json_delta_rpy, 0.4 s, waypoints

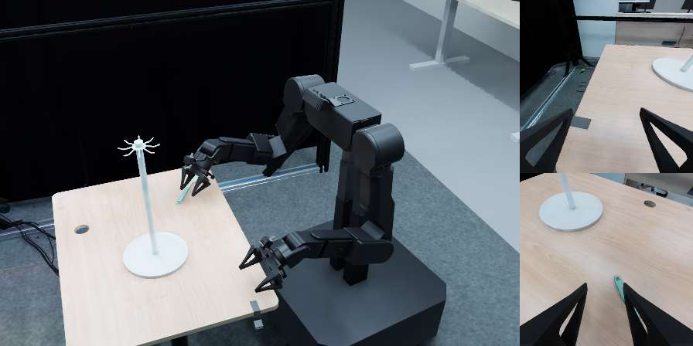R 550 -269 58, 71 27 -65, 40 -92 5, 54. L 557 226 64, 93 -1 -36, -1 -100 1, 99. Base. Camera 1078 1251 1219, -39 -73 -56, -88 47 0

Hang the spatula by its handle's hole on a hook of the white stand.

{"right": {"position": {"x": 0.5, "y": -36.9, "z": -7.3}, "rotation": {"roll": -5.2, "pitch": 16.0, "yaw": 19.9}, "grip": 0.55}, "left": {"position": {"x": 0.1, "y": 0.0, "z": 0.1}, "grip": 1.00}}
